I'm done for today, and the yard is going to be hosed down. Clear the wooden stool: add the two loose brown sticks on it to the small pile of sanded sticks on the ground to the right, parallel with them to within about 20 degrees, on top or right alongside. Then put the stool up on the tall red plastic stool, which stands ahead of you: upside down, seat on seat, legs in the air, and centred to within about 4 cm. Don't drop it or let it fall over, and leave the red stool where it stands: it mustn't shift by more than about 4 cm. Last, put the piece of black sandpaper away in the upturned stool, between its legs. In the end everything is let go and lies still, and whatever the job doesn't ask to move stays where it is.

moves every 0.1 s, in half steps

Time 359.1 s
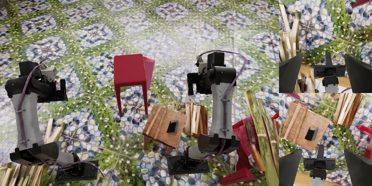C556 R568670366495588546600502508087 L394670357499588548600498506087

R487524497493506501461
R475546492486512501461
R457580486477522503479
R445596480474530503500
R436614475468538503500
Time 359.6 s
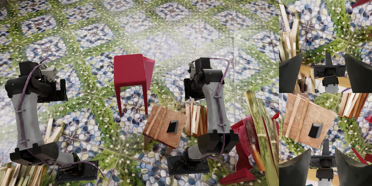C556 R560685365496594533600504501049 L394670357499588548600498506087

R430624472466544502500
R426630473463548502500
R426638476460550502500
R424636480464546501500
R424628480469542500500
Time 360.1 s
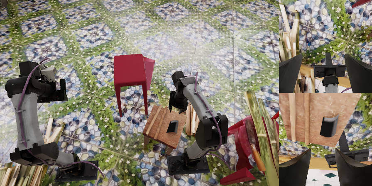C556 R545713361499600508597503477049 L394670357499588548600498506087

R428606482479532499500
R432596483484526500500
R439578485490520500500
R445568486492514499500
R455552486493510501500
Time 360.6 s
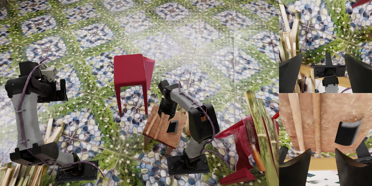C556 R533730359501600501594500467049 L394670357499588548600498506087

R463542486496508501500
R477526488496508501500
R487516490496506501500
R491512492
R492510491
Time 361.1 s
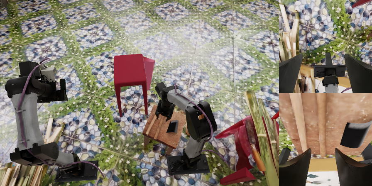C556 R530733359501600501593500464049 L394670357499588548600498506087

R492510491
R492510491
R494508492
R496504495
hold
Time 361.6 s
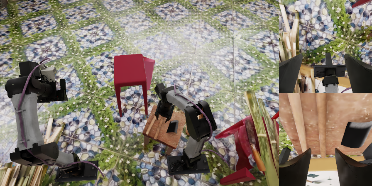C556 R529734358501600499593499464049 L394670357499588548600498506087

hold
hold
R497514500
R496528501
R497540497499502498500
R499546496
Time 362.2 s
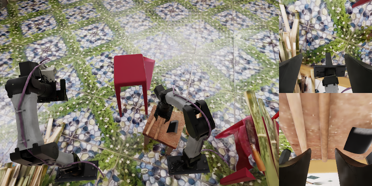C556 R528740358500600500593500463049 L394670357499588548600498506087

R500542497
R502536496
R502526496
R502518499
R503510500
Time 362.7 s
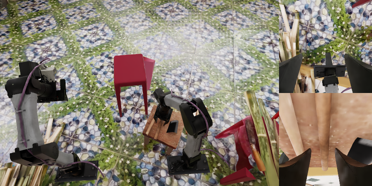C556 R528746358501600499593499463049 L394670357499588548600498506087

R503504500
hold
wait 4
R502502499500502500460
R502500499500502500460
R504498499500500500471
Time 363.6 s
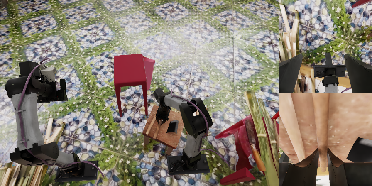C556 R528746358500600499593500462017 L394670357499588548600498506087

R504498499500500500484
R504496499499500498484
R506496501499500498484
R506472501
R506448501
R516410513
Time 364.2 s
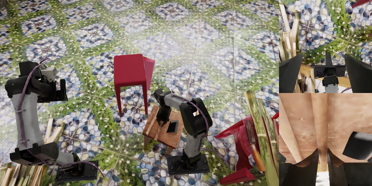C556 R530744354503600492593494463017 L394670357499588548600498506087

R522376533512500505490
R566382552519496508490
R611406559520494509490
R647446550514488504490
R658468544511482501490
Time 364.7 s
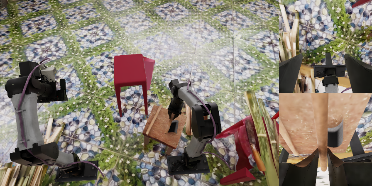C556 R548730360500600495591498458017 L394670357499588548600498506087

R661476541511476501490
R664480542511474501490
R663496544507474499490
R662516546504474499490
R654540549504472499490
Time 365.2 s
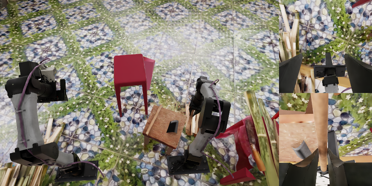C556 R580733367498600496592500462017 L394670357499588548600498506087

R648556554507474496490
R631576555506474498490
R618590556505478496490
R603604556505480496490
R594612555503482497490
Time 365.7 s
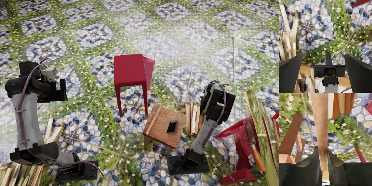C556 R603755377498600497596501470017 L394670357499588548600498506087

R590614556503484497490
R588618557505486496490
R580614550503488495490
R571612542503488495490
R557602531503490495490
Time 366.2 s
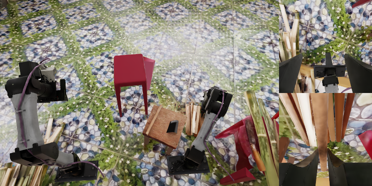C556 R614783386498600497597501476017 L394670357499588548600498506087

R547592523505492496490
R538576515505494496490
R533564515505496496490
R529546510503498495490
R527534511503498495490
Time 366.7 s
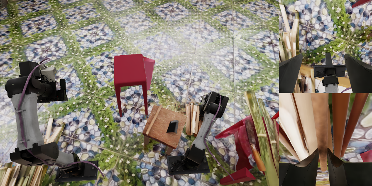C556 R616800387498600497598502478017 L394670357499588548600498506087

R527516511503498495490
R527506511503498495490
R525500508
R525500508
R525500508
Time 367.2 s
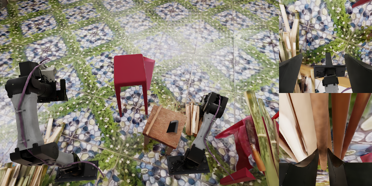C556 R617802388498600498598501478017 L394670357499588548600498506087

R524500507
R519498505
R515496503
R510496502
R506498501
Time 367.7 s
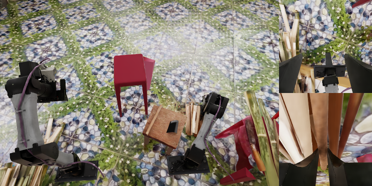C556 R619802389499600499598500479017 L394670357499588548600498506087

hold
hold
hold
hold
hold
R499500498500500500523
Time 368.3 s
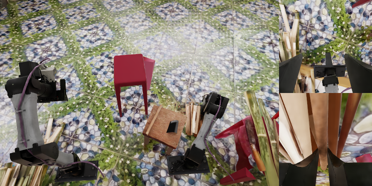C556 R620801389500600499598500479019 L394670357499588548600498506087

R499500498500500500523
R499474498500500500519
R499450498
R495408497
R494366502
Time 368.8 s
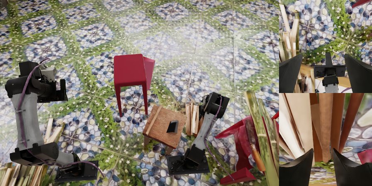C556 R618798385497600494598501479039 L394670357499588548600498506087

R489326515507504496500
R481310518511506494500
R458314506511508494500
R437328495507510496500
R416338486504512499500
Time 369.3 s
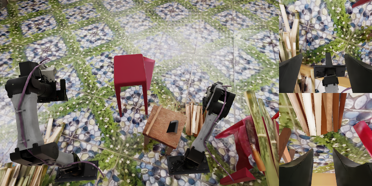C556 R613764385499600497597500476039 L394670357499588548600498506087

R410344486506514498500
R402350482506516498500
R395356480507516496500
R376376475506518498500
R364394470506520498500
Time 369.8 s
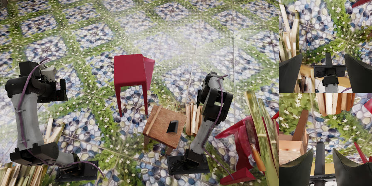C556 R593737380500600497596500471039 L394670357499588548600498506087

R349420464504520499500
R340440460504522499500
R336462458503524500500
R335476454503524500500
R337486453501526502500
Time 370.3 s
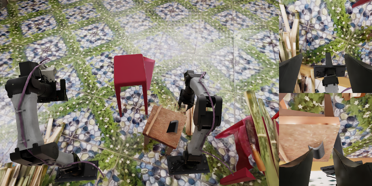C556 R561729374500600497594499467039 L394670357499588548600498506087

R337488453501526502500
R346488458504528502500
R355488459504526502500
R373496465504526502500
R385504470505524503500
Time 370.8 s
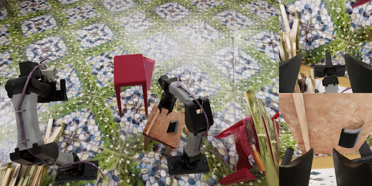C556 R531729367501600498592498460039 L394670357499588548600498506087

R408516480504520502500
R425528481501518502500
R446534482498514501500
R460534483497510500500
R476524481494508499500
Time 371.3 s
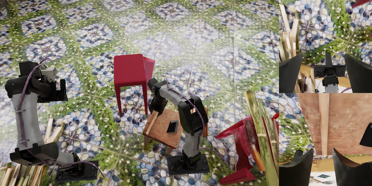C556 R519733367500600501589501455039 L394670357499588548600498506087

R488516482494506499500
R493510482
R493506482
R493506482
R493506482
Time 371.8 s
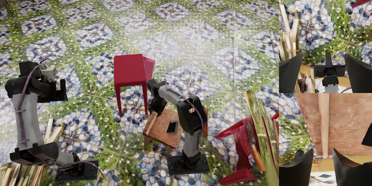C556 R518734366501600500588499453039 L394670357499588548600498506087

R494504487
R495500491
R496498495
R497498497
R497496500
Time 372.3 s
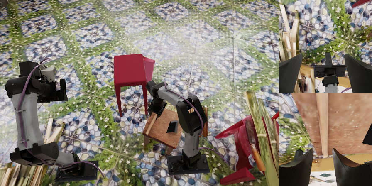C556 R518735364501600498588499452039 L394670357499588548600498506087

R498496501
R498494501
R500494503
R500494503
R500494503
R500496503
R500496503
R500496503
R500496503
R500496503
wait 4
R500512500500498500509
R502524499500498500509
R502540496500496500505
R507554486496496498500
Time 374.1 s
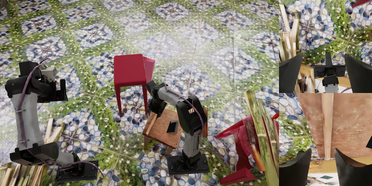C556 R516737366498600502588503453048 L394670357499588548600498506087

R509556482493496495500
R509554482492496494500
R509552482491498495500
R510550481489498493500
R512544480489498493500
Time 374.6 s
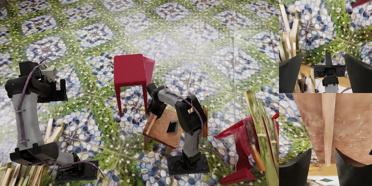C556 R516741366497600504588504453048 L394670357499588548600498506087

R510538481489498493500
R509534482489498493500
R510534484489498493500
R510534484489498493500
R510532484489498493500
R509526485492498494500
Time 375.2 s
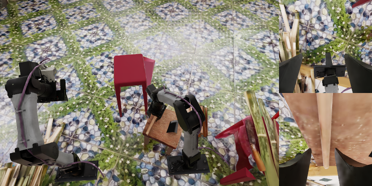C556 R517745365499600500588501453048 L394670357499588548600498506087

R505514491
R502506496
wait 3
R501504502
R501508502
R503506500
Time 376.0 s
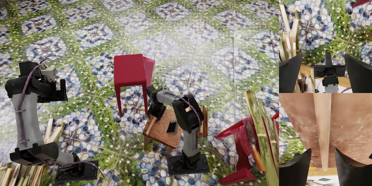C556 R517746364500600499589500454048 L394670357499588548600498506087

R503504500
R503504500
R503504500
R503504500
R503504500
R503504500
R503504500
R503500500500500500460
R503496500500500500460
R503496500500500500472
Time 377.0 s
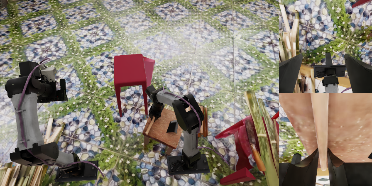C556 R517746364500600499589499455017 L394670357499588548600498506087

R501498502500502500484
R501496502500502500484
R501496502500502500484
R501474502
R501454502
R512414508
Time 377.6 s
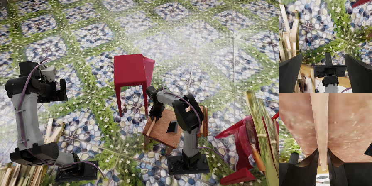C556 R519745361503600493589494455017 L394670357499588548600498506087

R516376526511500507490
R560376544516496510490
R603396556520492512490
R642436549515488509490
R652462540511482507490
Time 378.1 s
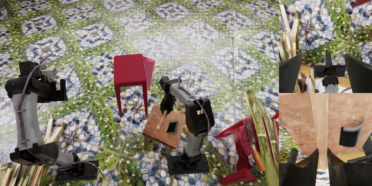C556 R537730367501600496589497454017 L394670357499588548600498506087

R658476531508478504490
R661482523507476502490
R661486520507474502490
R661492523506472501490
R657512537506472501490
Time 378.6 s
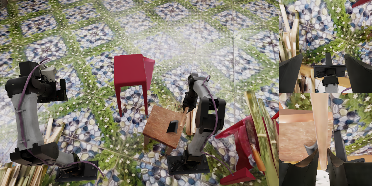C556 R571730371500600496592499460017 L394670357499588548600498506087

R652532546506472501490
R636564552506472501490
R621584556507472499490
R594606557504474499490
R574618556504478499490
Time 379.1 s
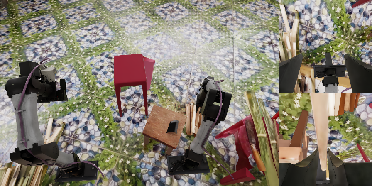C556 R595750380499600497596500472017 L394670357499588548600498506087

R559628555504480499490
R551630556504484499490
R545626551504488499490
R540620545504490499490
R534606535506494501490
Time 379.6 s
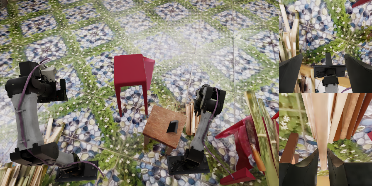C556 R601781387499600496598500482017 L394670357499588548600498506087

R528596528506496501490
R523578522
R519568520507500499490
R517548520507500499490
R517536520507502499490
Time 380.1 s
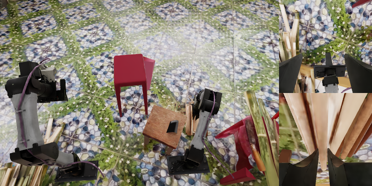C556 R603798388499600496599500484017 L394670357499588548600498506087

R517518520507502499490
R517504520507502499490
R517496520506502501490
R517494520507502499490
R515496519506502501490
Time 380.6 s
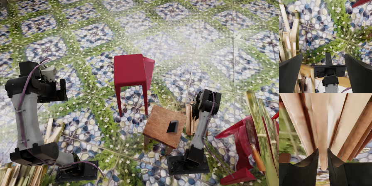C556 R603800389500600497599500484017 L394670357499588548600498506087

R514496514
R511496514
R505498506
hold
hold
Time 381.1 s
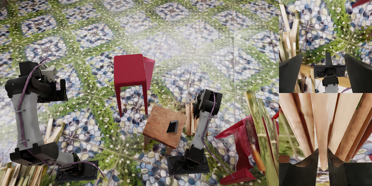C556 R605799391500600499599499483017 L394670357499588548600498506087

hold
hold
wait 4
R500500500500500500540
R500500500500500500540
R500474500500500500540
